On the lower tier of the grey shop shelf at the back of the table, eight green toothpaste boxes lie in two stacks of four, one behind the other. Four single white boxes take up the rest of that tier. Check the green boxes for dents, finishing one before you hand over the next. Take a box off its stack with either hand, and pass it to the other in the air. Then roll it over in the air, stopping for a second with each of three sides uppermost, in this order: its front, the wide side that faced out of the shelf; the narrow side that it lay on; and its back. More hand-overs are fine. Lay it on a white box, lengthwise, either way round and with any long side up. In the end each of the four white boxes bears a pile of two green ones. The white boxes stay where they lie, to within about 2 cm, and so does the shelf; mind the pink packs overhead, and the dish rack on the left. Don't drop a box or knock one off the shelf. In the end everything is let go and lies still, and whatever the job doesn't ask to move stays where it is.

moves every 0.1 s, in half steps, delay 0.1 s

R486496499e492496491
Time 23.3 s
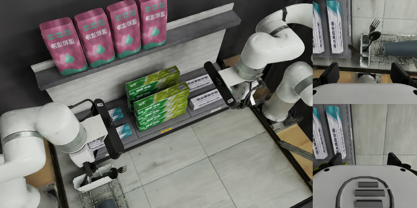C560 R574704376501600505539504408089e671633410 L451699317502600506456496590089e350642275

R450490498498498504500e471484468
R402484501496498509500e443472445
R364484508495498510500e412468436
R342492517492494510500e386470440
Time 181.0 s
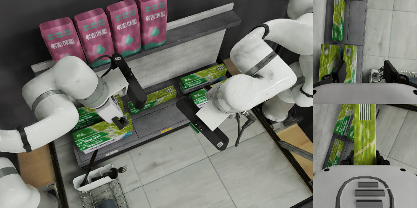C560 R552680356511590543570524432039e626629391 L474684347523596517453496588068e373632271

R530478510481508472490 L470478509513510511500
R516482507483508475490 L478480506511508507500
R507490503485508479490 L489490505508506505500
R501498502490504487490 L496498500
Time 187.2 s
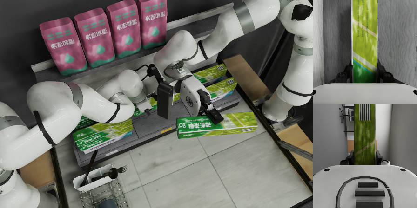C560 R546669330551500414500400500039e609634407 L493744390517596524459485590035e416633312

L502496496
R507496508513498502490 L501494495
R516490514523498503490 L505488490
R526472527529498506490 L511474479
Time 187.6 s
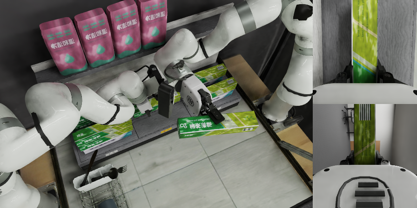C560 R548668332552508415500400491039e613633405 L494743388517596524459485590035e414632310

R539466537536498506490 L516464472
R546458545537500508490 L520454464
R550454547537498508490 L521452461
R541462541539498507490 L520458467
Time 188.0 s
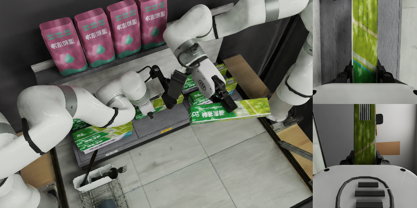C560 R557662339553529420503405468039e622629401 L496736382517596523458485590034e412630307

R531468532537498508490 L517466473
R521478523532498506490 L511476484
R511486514527500507490 L508482490
R506492506514500503490 L504490495
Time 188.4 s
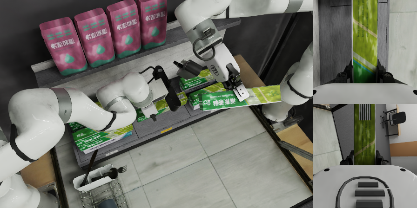C560 R563656347552552433507419442039e629627398 L499730377517596523459485590034e410629304

R503494498 L503494498
L503496501
hold
hold
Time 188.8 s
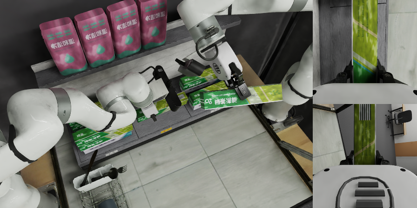C560 R563656346552553434507420441039e630627398 L499730377517596524459485590034e409629303

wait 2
R499508503503500501490e500500500
R498526508510502501490e502500499
R498552520519504500490e507498496
R500574535528504500490e511498495
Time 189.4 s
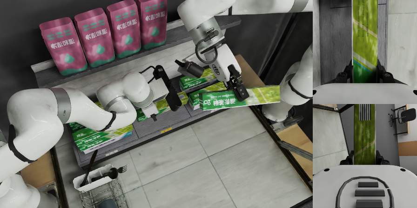C560 R563662349551559437507425435039e631627397 L499730377517596524459485590034e409629303

R503592547535506500490e516498495
R507602561540506501490e521498496
R514608581545502501490e524498497
R516608596547500504490e525498499
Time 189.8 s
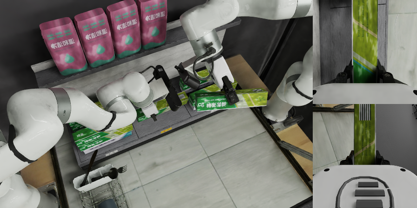C560 R564683362548576457506448414039e635627396 L499730377517596524459485590034e409629303

R519602605548496506490e531498500
R523592615548492506490e530498503
R521582619546488507490e530498507
R520570614543484509490e531500509
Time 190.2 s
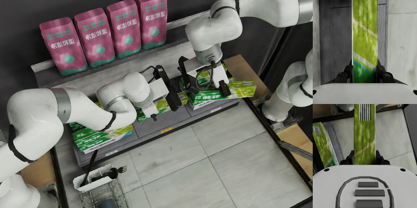C560 R567703387544589492514484402039e641626397 L499729377517596524459485590034e409629303

R517560609540482508490e530500510
R515548598535480507490e526500512
R510540583529480506490e522500513
R507532569524480504490e517502513
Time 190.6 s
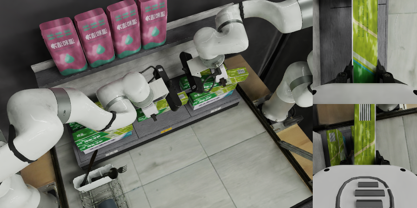C560 R568712406538591520528509404039e646626399 L499729377517596524459485590034e409629303

R504524553518482503490e514502512
R504516537513486502490e512502509
R503510520508492502490e508500505
R501506506e504500502
